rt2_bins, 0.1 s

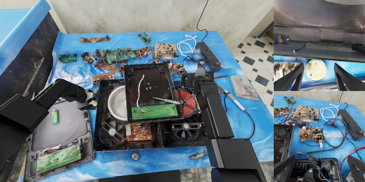R 609 -271 165, 85 -10 -52, -3 -99 14, 99. L 506 272 18, 5 -35 -94, -99 -14 0, 57. Base. Camera 218 26 673, 50 -1 -87, 0 -100 0

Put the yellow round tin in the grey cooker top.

0 128 128 128 128 128 128 2 128 127 127 128 129 128 200 128 128 128
